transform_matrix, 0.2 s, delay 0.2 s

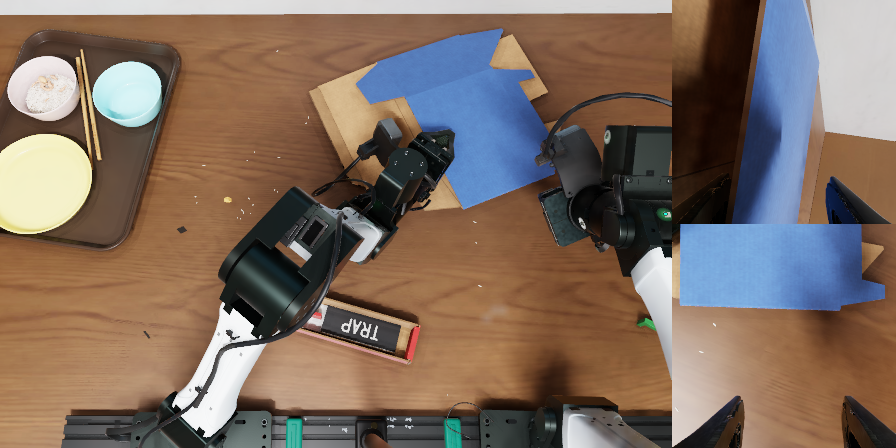R 309 -253 182, 49 2 -87, 36 -91 18, 44. L 454 -121 64, 75 -59 -31, 21 -23 95, 43. Camera 18 52 908, 33 1 -94, 0 -100 -1
right matrix: 0.794 0.364 0.486 0.309 0.407 -0.913 0.020 -0.253 0.451 0.182 -0.874 0.182; gripper: 0.044
left matrix: 0.626 0.214 0.750 0.454 0.778 -0.227 -0.585 -0.121 0.045 0.950 -0.309 0.064; gripper: 0.043

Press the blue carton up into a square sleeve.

right matrix: 0.794 0.365 0.486 0.309 0.407 -0.913 0.020 -0.253 0.451 0.182 -0.874 0.182
left matrix: 0.628 0.220 0.747 0.452 0.777 -0.234 -0.584 -0.119 0.046 0.947 -0.318 0.061; gripper: 0.042
